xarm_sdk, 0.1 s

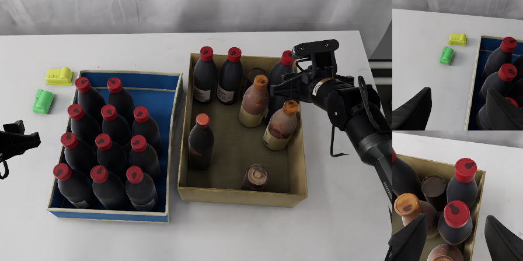R 440 -237 240, 72 9 -69, 13 -99 0, 54. L 294 335 303, 76 10 -64, 12 -99 0, 54. Camera -3 0 865, 46 -2 -89, -2 -100 1
right.set_servo_cartesian([440.2, -236.9, 239.7, -179.9, -46.5, 7.1])
right.set_gripper_position(460)
left.set_servo_cartesian([294.3, 334.9, 303.0, -179.6, -49.8, 6.9])
left.set_gripper_position(457)

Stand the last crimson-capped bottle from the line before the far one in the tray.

right.set_servo_cartesian([442.2, -236.1, 239.1, -179.9, -46.6, 7.1])
right.set_gripper_position(457)
left.set_servo_cartesian([295.2, 335.0, 302.2, -179.8, -49.7, 7.1])
left.set_gripper_position(464)
